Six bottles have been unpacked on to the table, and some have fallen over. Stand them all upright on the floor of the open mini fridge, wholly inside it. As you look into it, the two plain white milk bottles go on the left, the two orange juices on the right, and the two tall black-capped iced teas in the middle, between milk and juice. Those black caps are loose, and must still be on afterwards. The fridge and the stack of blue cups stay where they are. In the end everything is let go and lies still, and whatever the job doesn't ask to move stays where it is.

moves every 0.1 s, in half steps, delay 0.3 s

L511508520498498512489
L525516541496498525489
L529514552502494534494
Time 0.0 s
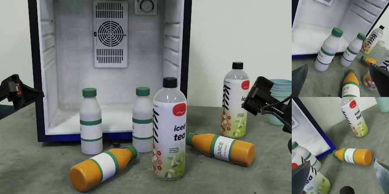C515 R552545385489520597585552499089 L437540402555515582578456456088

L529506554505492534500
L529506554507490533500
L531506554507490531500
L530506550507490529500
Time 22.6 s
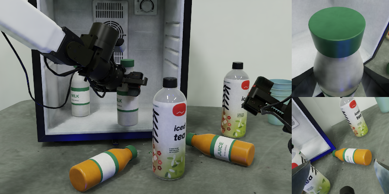C515 R552545385489520597585552499089 L485545450534549580592501460056

L446506519496454503490
L444508517497452505490
L442506518499452504490
L440506518499452504490
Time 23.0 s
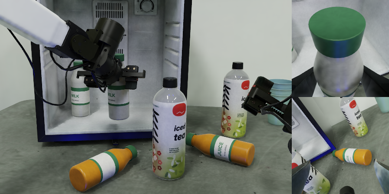C515 R552545385489520597585552499089 L477542453512549587599500486056

L440508516499452504490
L434510517497450507490
L430510515497450507490
L425510514497450509490
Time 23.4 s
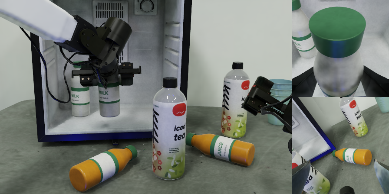C515 R552545385489520597585552499089 L469541456490549587599498513056

L425510512497450509490
L423514513498450511490
L421516511498450511490
L422520509498456512490
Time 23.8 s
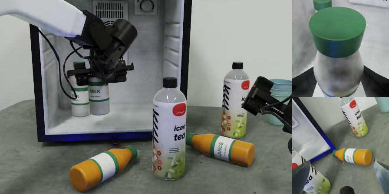C515 R552545385489520597585552499089 L460542460468550580592497539056

L428520506498464514490
L440516504498470514490
L455508499500480514490
L465510498500488514490
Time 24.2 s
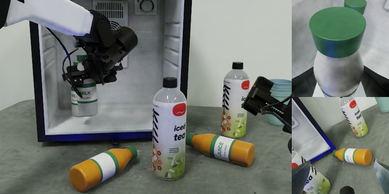C515 R552545385489520597585552499089 L450545463450552569580497560056

L469514499499492516490
L469518499499492516490
L469518499499494516490
L469514499499494516490
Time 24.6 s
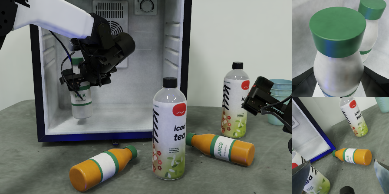C515 R552545385489520597585552499089 L447547464446552566576496565056

L469512499499494516490
L471514499497494517490
L473512496497494517490
L475508494497494517490
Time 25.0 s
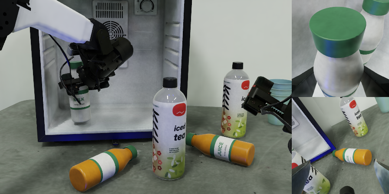C515 R552545385489520597585552499089 L446550465445552566575496566056

L476502492499496516490
L476502492498496514490
L476500492496494515490
L477496494496494515490
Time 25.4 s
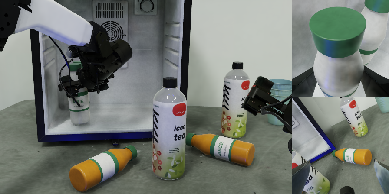C515 R552545385489520597585552499089 L445551466445552565575496566056

L481498495498496512490
L489502496499498508490
L495504497
hold
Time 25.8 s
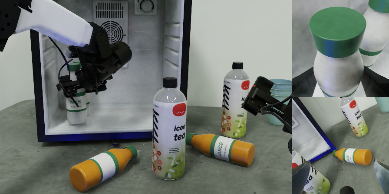C515 R552545385489520597585552499089 L443551465441550564573500568056

hold
hold
hold
L500500500500500500523
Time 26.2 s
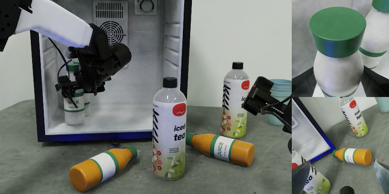C515 R552545385489520597585552499089 L442551465440549563573501568056

L500500500500500500522
L504506499498502498516
L508512497495504495500
L508512497495502495500
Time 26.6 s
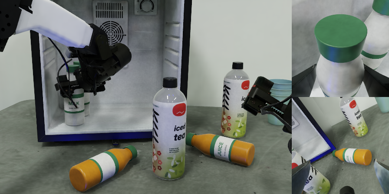C515 R552545385489520597585552499089 L442549465438545564572502569075

L506510497495502495500
L504506497
L502506500
hold
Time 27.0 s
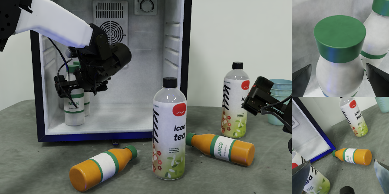C515 R552545385489520597585552499089 L442550465439548564573502568077

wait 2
L517498481
L535494464
L547492452
L543490451498500502500
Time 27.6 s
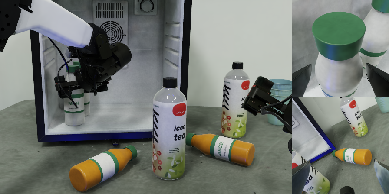C515 R552545385489520597585552499089 L443551464440549563573501568077

L536490450494502503500
L536490448492506503500
L536498446484514503500
L536502446476520502500
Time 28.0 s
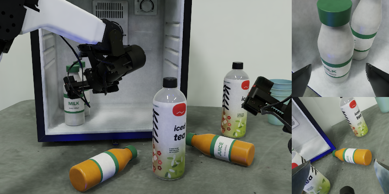C515 R552545385489520597585552499089 L453549455442551564575502566077

L530502449470524501500
L524506449468528501500
L521508454466530502500
L522508458468532501500
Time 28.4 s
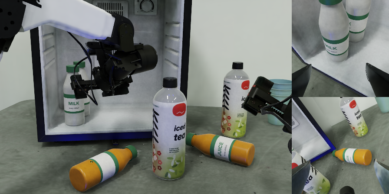C515 R552545385489520597585552499089 L460549446449558563582510557077

L518510461468532503500
L518508461468532501500
L516510461470532501500
L514510461469534499500
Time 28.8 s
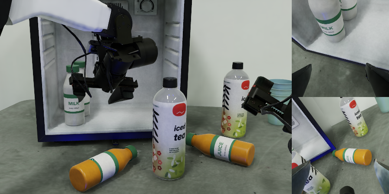C515 R552545385489520597585552499089 L464551438460571558590520538077

L514510461469534499500
L516510463469534499500
L514510463471534499500
L512512462471536499500
